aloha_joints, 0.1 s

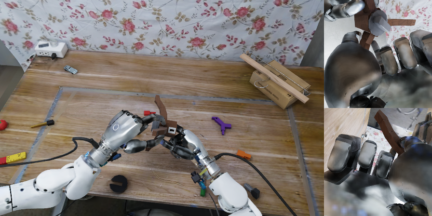R joints -66 -35 -28 -97 26 23 9, 450 -3 188, 11 91 40, -96 -1 30, 12, tips 34 -148 240, 32 -169 241, 29 -143 144, 51 -138 138, 63 -148 117. L joints 30 67 74 -119 30 4 48, 436 -11 247, 37 -81 -45, 72 -6 69, 29, tips -43 150 229, -42 188 229, -14 157 133, 6 159 130, 23 168 117. Camera 36 -36 891, 60 4 -80, 6 -100 0
[0.526, 1.167, 1.285, -2.080, 0.530, 0.063, 0.843, 0.31, -0.043, 0.150, 0.229, -0.042, 0.188, 0.229, -0.014, 0.157, 0.133, 0.006, 0.159, 0.130, 0.023, 0.168, 0.117, -1.151, -0.605, -0.484, -1.700, 0.461, 0.395, 0.163, 0.12, 0.034, -0.148, 0.240, 0.032, -0.169, 0.241, 0.029, -0.143, 0.144, 0.051, -0.138, 0.138, 0.063, -0.148, 0.117]

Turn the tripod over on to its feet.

[0.535, 1.240, 1.275, -2.122, 0.514, 0.045, 0.864, 0.34, -0.043, 0.151, 0.229, -0.041, 0.187, 0.229, -0.014, 0.157, 0.133, 0.006, 0.159, 0.130, 0.023, 0.168, 0.117, -1.151, -0.605, -0.484, -1.700, 0.461, 0.395, 0.163, 0.00, 0.034, -0.148, 0.240, 0.032, -0.169, 0.241, 0.029, -0.143, 0.144, 0.051, -0.138, 0.138, 0.063, -0.148, 0.117]
